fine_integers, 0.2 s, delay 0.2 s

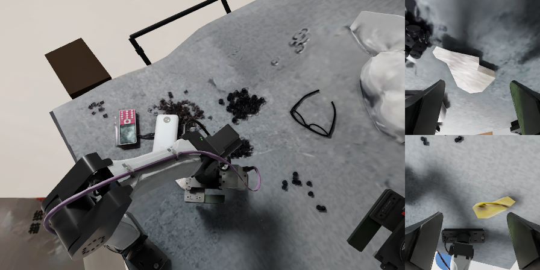R 274 -223 313, 46 -1 -89, 0 -100 1, 87. L 230 145 38, 7 -9 -99, -84 -55 -1, 87. Camera 69 -4 814, 34 26 -90, 62 -79 0
27383,-22329,31297,30457,103,7391,8700,23034,14511,3811,27173,-14647,1634,8700

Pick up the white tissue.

27380,-22327,31300,30458,102,7392,8700,22639,14759,3495,27129,-14637,1202,8176
